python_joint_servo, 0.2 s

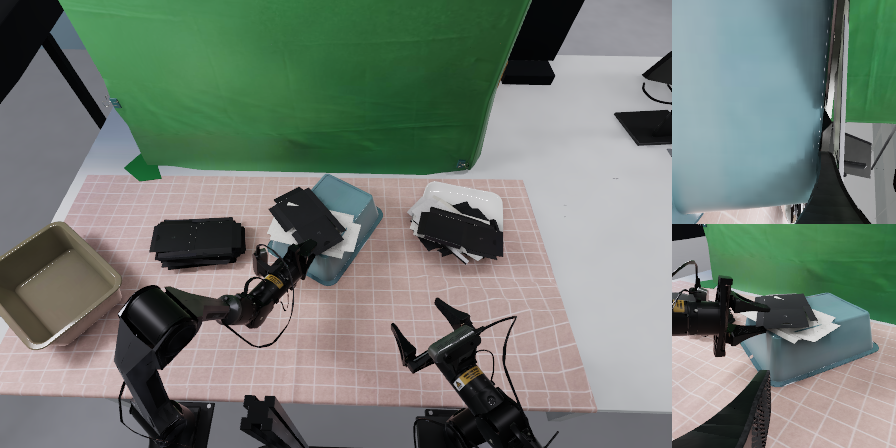R joints 30 11 -7 0 8 0, 174 -195 220, 85 50 -16, 51 -86 0, 100. L joints -38 107 -38 -6 -52 -87, 378 35 119, 82 -52 -23, 20 -12 97, 37. Camera -101 -39 941, 56 1 -83, 2 -100 0
right.servo_j([0.524, 0.199, -0.126, 0.000, 0.135, -0.002])
right.gripper.move(0.100)
left.servo_j([-0.668, 1.861, -0.659, -0.102, -0.904, -1.527])
left.gripper.move(0.037)

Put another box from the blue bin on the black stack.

left.servo_j([-0.666, 1.896, -0.642, -0.091, -1.011, -1.544])
left.gripper.move(0.016)
